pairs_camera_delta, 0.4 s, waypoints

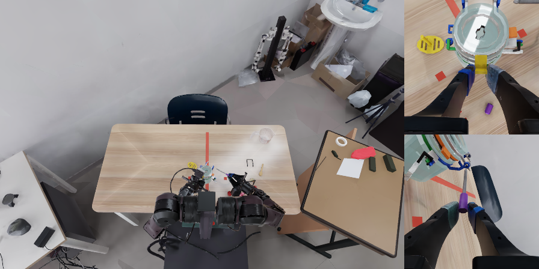R 153 233 1295, -75 -50 43, 25 -82 -52, 10. L -4 248 1284, 37 -20 91, 86 44 -25, 14. Camera 1337, 0 -51 -86

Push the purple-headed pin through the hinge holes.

R: position x=-1 y=+0 z=+0 rotation rx=-0.4 ry=-0.1 rz=+0.2 grip=-10 | L: position x=-1 y=-13 z=-14 rotation rx=-9.4 ry=-4.3 rz=+3.9 grip=-14
